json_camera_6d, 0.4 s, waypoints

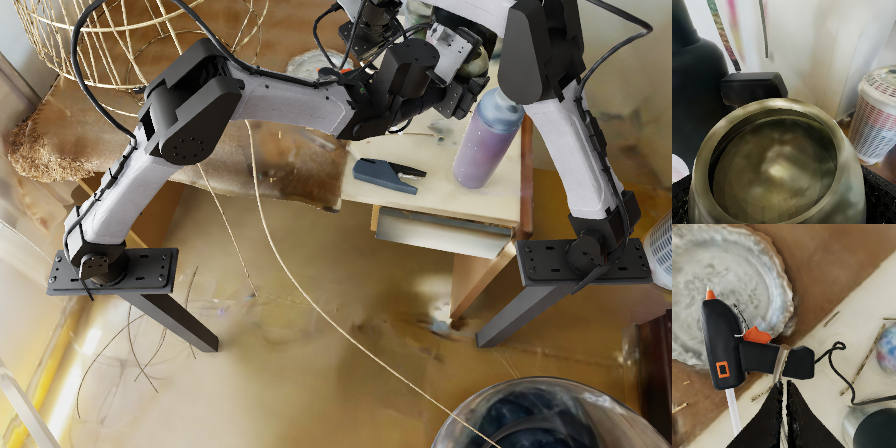R 54 -332 894, -9 13 99, 82 -55 15, 6. L 222 -263 783, 75 -47 47, 65 68 -35, 78. Camera 748, -2 -44 -90
{"right": {"position": [0.054, -0.332, 0.894], "rotation": [-0.567, -0.822, 0.058, 0.819, -0.554, 0.150], "gripper": 0.006}, "left": {"position": [0.222, -0.263, 0.783], "rotation": [0.153, -0.567, -0.809, 0.645, 0.677, -0.353], "gripper": 0.078}}

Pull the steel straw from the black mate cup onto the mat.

{"right": {"position": [0.034, -0.349, 0.894], "rotation": [-0.580, -0.814, -0.036, 0.795, -0.575, 0.192], "gripper": 0.000}, "left": {"position": [0.221, -0.241, 0.825], "rotation": [0.202, -0.581, -0.789, 0.646, 0.685, -0.338], "gripper": 0.050}}
